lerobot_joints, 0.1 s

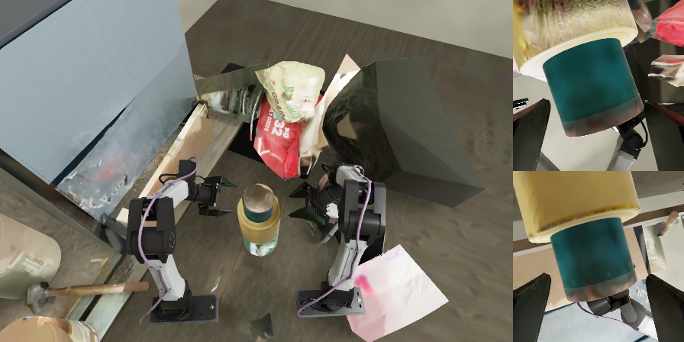R joints -10 116 70 -62 -41 88, 315 -146 444, -10 69 -72, -95 14 27, 87. L joints -2 109 62 -29 41 -81, 350 79 448, 16 -67 -73, 93 -16 34, 87. Camera -100 -9 1383, 52 -1 -86, -4 -100 -2
{"right_j1.pos": -10.2, "right_j2.pos": 115.6, "right_j3.pos": 70.1, "right_j4.pos": -61.7, "right_j5.pos": -41.3, "right_j6.pos": 87.7, "right_grip.pos": 100, "left_j1.pos": -2.0, "left_j2.pos": 109.0, "left_j3.pos": 62.5, "left_j4.pos": -29.4, "left_j5.pos": 41.2, "left_j6.pos": -80.6, "left_grip.pos": 99}

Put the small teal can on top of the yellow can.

{"done": true}
